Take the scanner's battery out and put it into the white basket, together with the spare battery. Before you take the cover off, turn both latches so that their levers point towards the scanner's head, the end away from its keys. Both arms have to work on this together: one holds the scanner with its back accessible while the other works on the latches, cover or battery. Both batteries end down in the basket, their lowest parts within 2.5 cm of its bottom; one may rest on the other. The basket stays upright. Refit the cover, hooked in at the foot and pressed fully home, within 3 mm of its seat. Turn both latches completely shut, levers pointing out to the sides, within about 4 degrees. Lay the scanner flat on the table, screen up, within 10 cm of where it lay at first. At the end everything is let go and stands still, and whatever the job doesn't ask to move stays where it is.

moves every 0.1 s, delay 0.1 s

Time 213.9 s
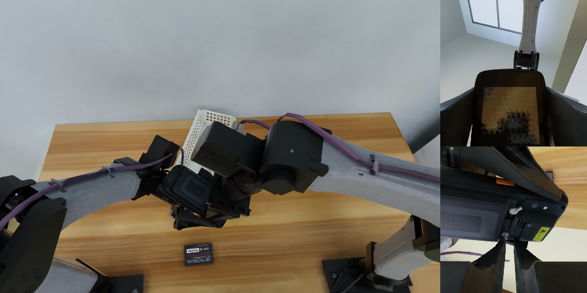C558 R499632288464592513591538484009 L507637291590512459541503591075

R504481499
R501484500502500503500
R500487501502500503500
R500488501502500503500
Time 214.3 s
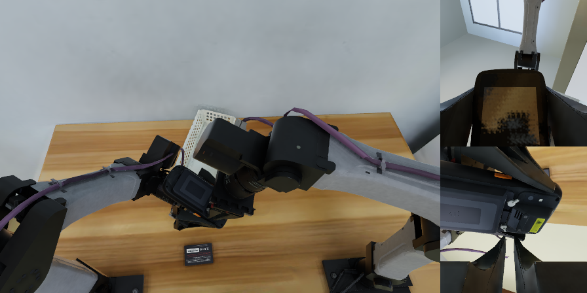C558 R500630288465593513592536484009 L507637291590512459541502591075

R500488501502500503500
R501488501502500502500
R501488501502500502500
R500489501502500502500
R501492501
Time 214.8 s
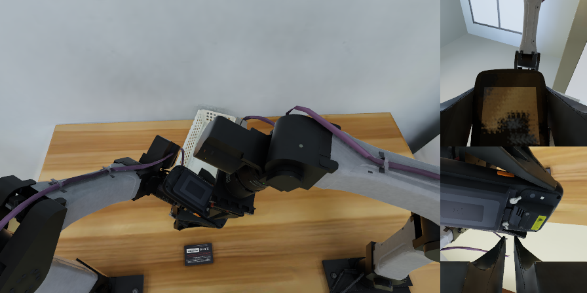C558 R500629288464593513591537485009 L507637291590512459541502591075

R501495500
R501497500
hold
hold
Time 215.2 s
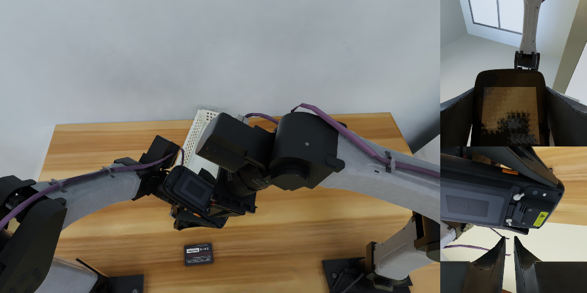C558 R500627288463592514591539485009 L507637291590512459541502591075

hold
hold
R501500501503494500500
R502501501507488499500
R503501502514477499500
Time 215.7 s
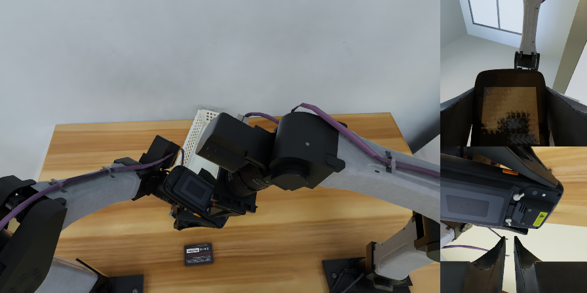C558 R501627288463592515592538488009 L507637291590512459541502591075

R504502504520469498500
R506505504523463496500
R509511502525459493500
R510516501525458492500
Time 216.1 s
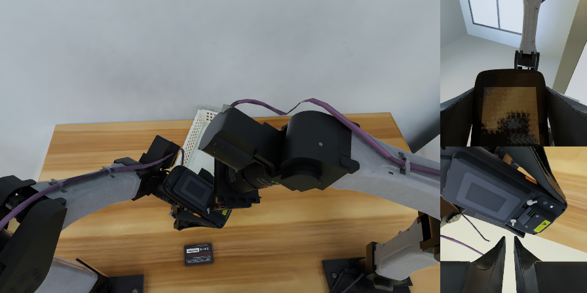C558 R501624290456587521589540521009 L507637291590512459541502591075

R511517501526457491500
R511516501526457491500
R510515502527457491500
R509515501524462491500
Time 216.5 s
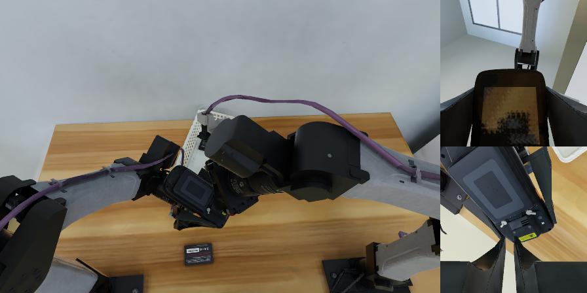C558 R503625291449582524572526564009 L507637291590512459541502591075

R509516501521466492500
R507515500515474493500
R506514499511480493500
R503513497506487495500
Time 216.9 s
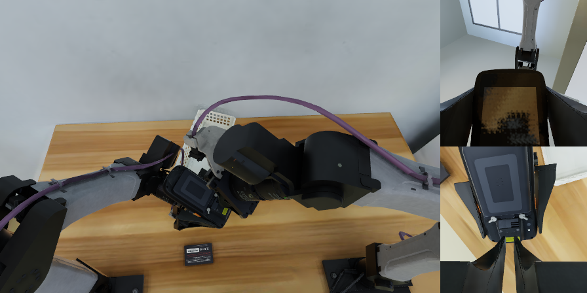C558 R505625293445579525550508586009 L507637291590512459541502591075

R502514495503492496500
R501514494500495497500
R501513494499496497500
R501513495499497497500
